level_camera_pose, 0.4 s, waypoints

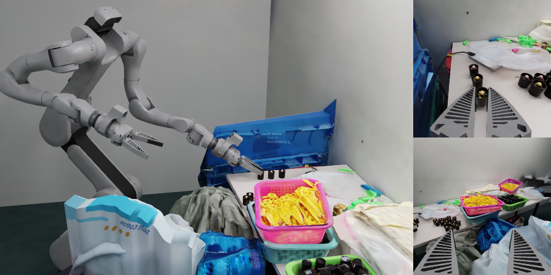R -198 623 1570, 88 36 -31, -33 -1 -94, 119. L 244 866 1920, 86 51 -8, -9 0 -100, 25. Camera 907, 0 34 94, 100 0 0
R450656643588536469467499406119 L561716730586551492491500400025

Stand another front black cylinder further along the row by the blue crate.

L561717730586551492491500400018
